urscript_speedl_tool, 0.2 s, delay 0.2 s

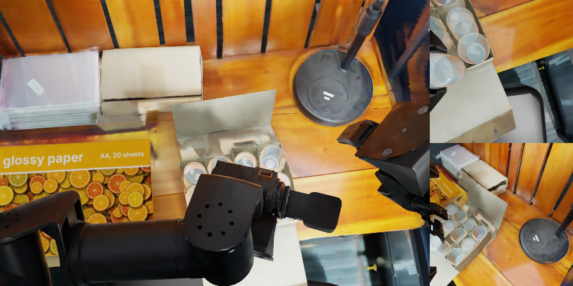R 202 657 175, -38 85 37, 65 53 -54, 94. L 81 861 125, 21 98 -4, -26 1 -96, 40. Camera 974, 0 96 29, 100 0 0

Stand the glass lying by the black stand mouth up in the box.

speedl(in_tool([0.000, 0.000, 0.000, 0.00, 0.00, 0.00]), a=5) # right
rq_move(24) # right
speedl(in_tool([-0.012, -0.011, 0.023, 0.00, 0.00, 0.00]), a=5) # left
rq_move(189) # left
